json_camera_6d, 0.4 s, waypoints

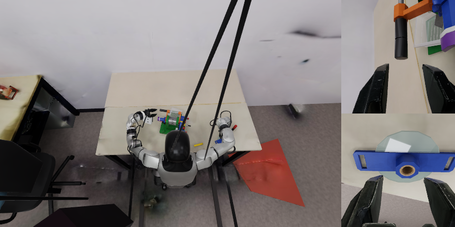R 390 173 1124, 10 70 71, 91 -35 21, 42. L -108 -9 1097, 81 -24 53, -8 86 51, 33. Camera 1119, -1 -49 -87
{"right": {"position": [0.390, 0.173, 1.124], "rotation": [-0.397, -0.623, 0.674, 0.912, -0.350, 0.214], "gripper": 0.042}, "left": {"position": [-0.108, -0.009, 1.097], "rotation": [0.580, 0.459, -0.674, -0.081, 0.855, 0.512], "gripper": 0.033}}

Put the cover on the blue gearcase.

{"right": {"position": [0.397, 0.166, 1.122], "rotation": [-0.369, -0.650, 0.664, 0.923, -0.340, 0.181], "gripper": 0.042}, "left": {"position": [-0.109, -0.011, 1.096], "rotation": [0.582, 0.461, -0.670, -0.079, 0.852, 0.518], "gripper": 0.032}}
